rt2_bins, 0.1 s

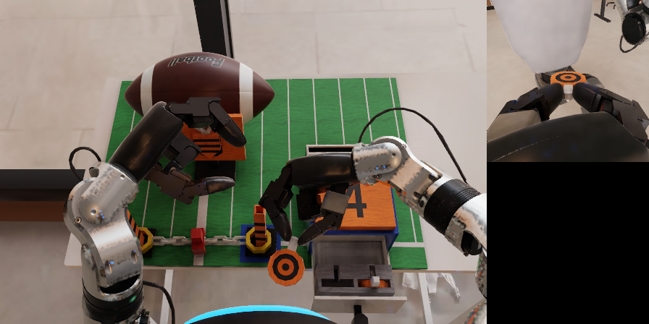R 234 -45 181, -89 35 -29, 38 92 -4, 9, tips -11 78 125, -11 95 123, -48 44 59. L 283 26 300, -15 -90 -40, 90 -29 32, 36, tips 10 64 125, 11 108 131, 47 44 55. Camera 3 -6 757, 52 3 -85, -3 -100 -5

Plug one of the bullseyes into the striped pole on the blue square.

0 129 130 131 133 142 125 255 128 128 128 128 128 128 128 128 128 128 128 128 128 128 128 145 128 128 128 128 128 128 128 128 128
